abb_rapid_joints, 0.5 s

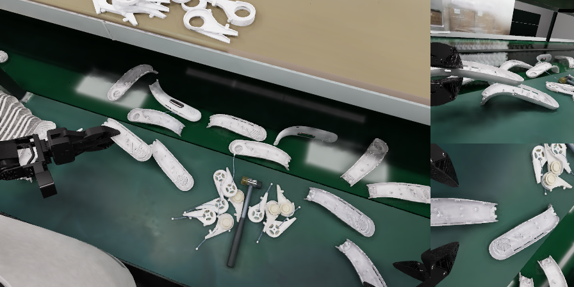R joints 51 -54 -44 -97 -6 19 68, 236 -585 81, 25 24 -94, 71 -71 0, 85. L joints 22 73 -29 -122 -36 4 11, 352 168 105, 67 -63 -39, -41 13 -90, 10. Camera 146 -204 759, 38 13 -91, 33 -95 0
T_ROB_R: MoveAbsJ [50.6,-53.6,-44.2,-97.4,-6.1,18.8,67.8], vmax, fine, tool0;
T_ROB_R: g_MoveTo 84.9;
T_ROB_L: MoveAbsJ [22.1,73.0,-29.4,-121.8,-36.3,3.5,11.0], vmax, fine, tool0;
T_ROB_L: g_MoveTo 10.5;

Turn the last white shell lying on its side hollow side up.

T_ROB_L: MoveAbsJ [22.6,73.3,-33.0,-119.6,-48.8,-2.5,8.7], vmax, fine, tool0;
T_ROB_L: g_MoveTo 0.0;
